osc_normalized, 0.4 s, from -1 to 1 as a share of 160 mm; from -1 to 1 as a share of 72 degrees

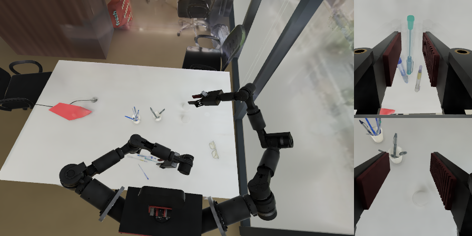R 609 -88 362, 31 68 -67, 91 -43 -1, 47. L 268 100 26, 9 56 -83, -99 17 0, 25. Camera -91 -42 1367, 48 3 -88, 10 -99 2

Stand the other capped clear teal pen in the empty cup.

[0.000, 0.000, 0.000, 0.000, 0.000, 0.000, -0.15, 0.000, -0.004, -0.012, 0.000, -0.002, 0.000, 0.37]
